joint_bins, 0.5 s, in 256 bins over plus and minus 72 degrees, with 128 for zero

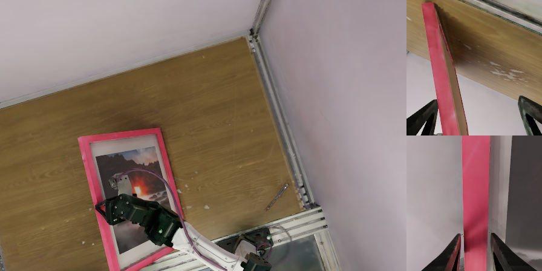R joints 44 92 81 -23 -23 66, 296 68 269, 27 81 -52, -2 -54 -84, 21. L joints -114 93 60 -66 -52 45, 19 29 125, 76 -23 -61, -7 90 -43, 70. Camera 331 -248 1233, 8 -2 -100, -29 -96 0

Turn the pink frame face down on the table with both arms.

128 128 128 126 129 127 0 128 128 128 128 129 128 199
